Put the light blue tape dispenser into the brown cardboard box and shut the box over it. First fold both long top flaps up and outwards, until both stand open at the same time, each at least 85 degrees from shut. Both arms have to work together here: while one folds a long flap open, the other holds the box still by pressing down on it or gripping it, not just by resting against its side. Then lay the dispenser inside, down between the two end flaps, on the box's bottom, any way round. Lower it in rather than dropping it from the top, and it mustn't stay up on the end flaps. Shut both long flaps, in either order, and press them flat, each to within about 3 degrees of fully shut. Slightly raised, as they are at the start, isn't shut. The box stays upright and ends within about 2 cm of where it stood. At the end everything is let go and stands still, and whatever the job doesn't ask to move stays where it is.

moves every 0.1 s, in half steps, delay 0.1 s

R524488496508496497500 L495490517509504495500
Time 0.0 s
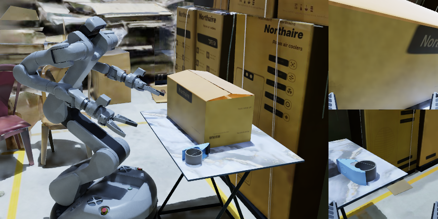C520 R461669640586539467464501407119e320617715 L496664767588534467478469408119e344596804

R549476493515494495500 L490482531519506489500
R567462493518492491500 L485478540524508485500e509452554
R573458490518492491500 L482480543524510485500e514448567
R563462492514492491500e563602445 L484482531519510489500
R566458493516492490500e576598439 L484482533519508489500
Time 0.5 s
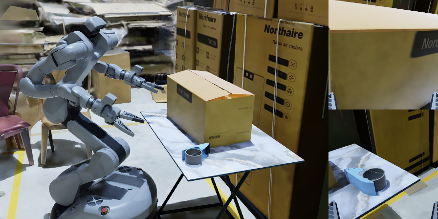C520 R472665638589539477470514406119e330636707 L494659775590530468470487405119e346588812

R567462491518492491500 L485478540523510487500e516456543
R562466490514494493500 L486484537521508488500e520458550
R563464492514494493500 L484482531521510488500
R567462491518492491500 L484480538522510485500
R562464490516492492500e604548428 L486482533521508488500
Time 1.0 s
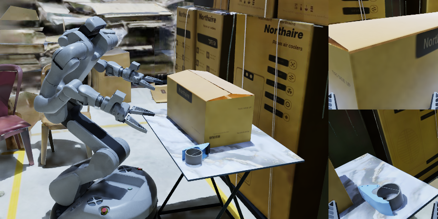C520 R486657636592537489477529407119e353656693 L491654785590526466463509408119e348580819

R565462491516492492500e601536427 L491482533521508488500e513478523
R566464489517492494500 L493478534522510485500e517480528
R560464491515494495500 L493484528521510486500
R562462495517494494500 L499482526521508486500
R565466491519492495500 L504478528522510484500
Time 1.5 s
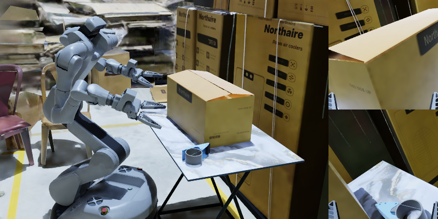C520 R501649636594533500485545412119e379664677 L489649793591522464459530414119e350577823

R558472490516494496500e546496434 L505480526519510487500e511504517
R560470495516494496500e550492446 L508482521519510487500e512508521
R565466498519492495500 L514478521522512484500
R558468496518492496500 L514480521520510484500
R559468504518492498500e536484447 L519480517518510485500
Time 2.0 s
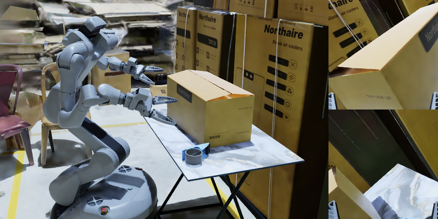C520 R516643635595529512492559420119e392662663 L491644800590517460457550425119e352579826

R565468510523490498500e527480439 L523478517522512484500
R556474497519494499500 L522480513518510485500
R558472500519494499500 L525480510518510485500
R564468513523492500500e530474447 L532478512521512482500
R559470510522492501500e514474444 L529480511518512485500
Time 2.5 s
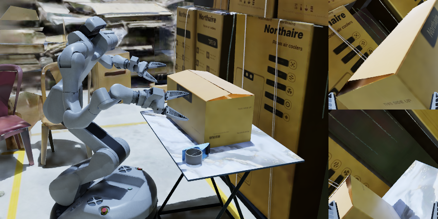C520 R530636639594525525498573432119e401658652 L497639804588513454458567439119e356585831

R556476501518494504500 L535480509517512483500
R560472514523492504500 L543480506521514482500
R554472514520494503500e535472468 L539482503516512486500
R554472519520492503500e533470469 L540480500518514485500
R558474524524490506500 L546480503521516482500
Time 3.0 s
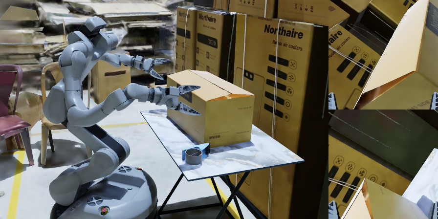C520 R544631644590523536500585447119e410652643 L506634807585510448463581455119e363593839

R547476519518494504500 L539482501518512485500
R547474523519494506500 L540482500518512485500
R552478538524490508500 L548480502521516482500
R546478528519492506500 L541482502516514486500
R546476528519492506500e544468493 L541480502518514485500
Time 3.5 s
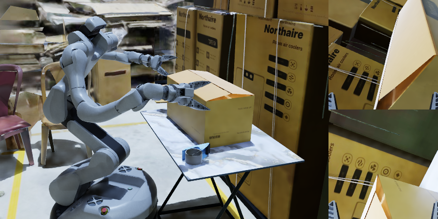C520 R556627652586521547498593463119e421645641 L517630808580507440471592473119e375600847

R550478539524490508500e551460494 L548480504523514481500
R543480525520494508500 L541480502518512485500
R544476527519492506500 L539478501516512486500
R544480533520490508500 L539482503518512485500
R540476534519490506500 L539480503516512486500
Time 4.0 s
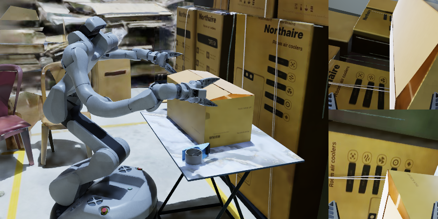C520 R567625660580518557493598480119e432637641 L527626810574508433481598490119e389604853

R525480521510496503500 L523484500509508490500
R519484518510496503500 L519488499507506491500
R521488518510496503500 L520490501509506490500
R521488518510494503500 L522488501510506492500
R517488517507494502500 L517488500508506493500
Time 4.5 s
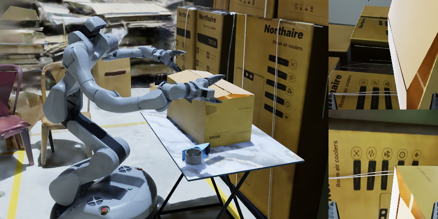C520 R573622665577515562489599489119e440630643 L533623810570508429488599500119e399605856

R514488514507496502500e513480495 L513492502506504494500
R511490513e507488495 L511492500505504496500
R511492500504500501500 L509494501e517488507
R510492503505498502500 L509496501503502497500
R510494509 L507500502505502496500
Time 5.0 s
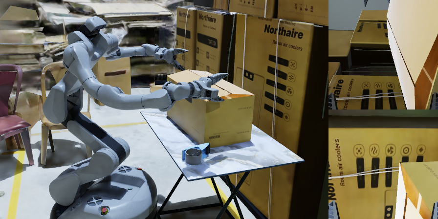C520 R576621667575513565488599494119e444626643 L536621811568509428492600505119e405605857

R510490509504498501500 L506496500505504496500
R505494509 L504496501e512486504
R502498506 L503496501e503486503
hold
hold
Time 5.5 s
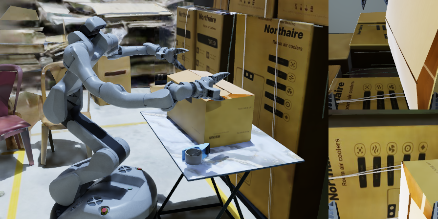C520 R577620668575512566487599496119e446623643 L537620811567509427494600507119e408603858

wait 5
R508502510
R516504522500502500500
R525502527
R523504528500504500500
R521504522e499512515
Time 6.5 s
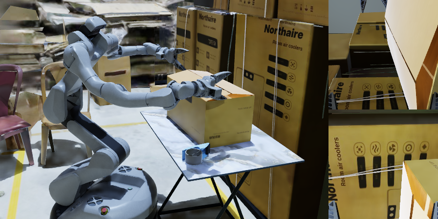C520 R580620673575512565487599496119e447623645 L537621811567509427494600507119e408603858

R511504513
R503506508
R500504506
R498510507
R498514507
